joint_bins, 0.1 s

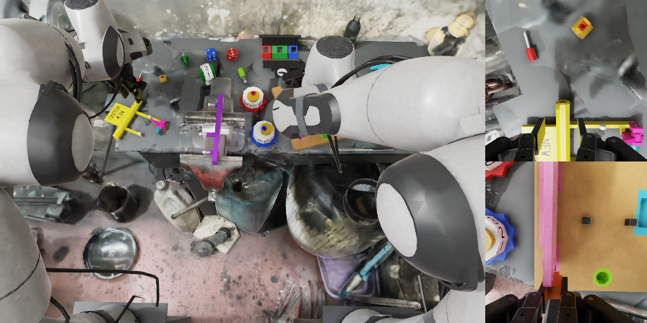R joints 27 20 -13 -129 5 149 -8, 534 -180 70, 3 -3 -100, 31 -95 4, 17. L joints -8 34 11 -106 -9 139 30, 645 331 60, 0 -1 -100, -38 -92 1, 41. Camera 72 -2 922, 39 0 -92, 2 -100 1

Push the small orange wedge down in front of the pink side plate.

128 128 128 128 128 128 128 0 128 128 128 128 128 128 128 118
